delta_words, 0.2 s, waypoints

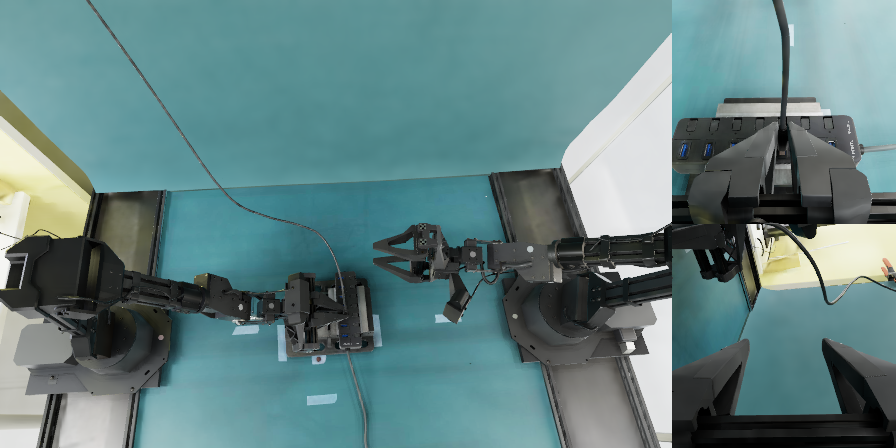R 78 704 273, -99 11 7, -10 -99 12, 55. L 12 834 194, 91 41 5, 5 0 -100, 7. Camera 917, 0 90 43, 100 0 0

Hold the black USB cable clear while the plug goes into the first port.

R left 3 up 3 away 7 tipaway 2 tipleft 1 close 1 L left 14 down 29 away 1 tipleft 4 close 7
